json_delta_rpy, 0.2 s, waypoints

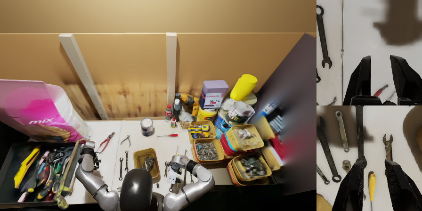R 189 -167 110, -10 5 -99, 30 95 2, 23. L 206 336 132, -18 -4 -98, -18 98 -1, 22. Camera -50 -61 1051, 66 0 -75, 3 -100 2

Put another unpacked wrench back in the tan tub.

{"right": {"position": {"x": -13.8, "y": -31.1, "z": -13.2}, "rotation": {"roll": -1.0, "pitch": 0.6, "yaw": 2.5}}, "left": {"grip": 0.25}}
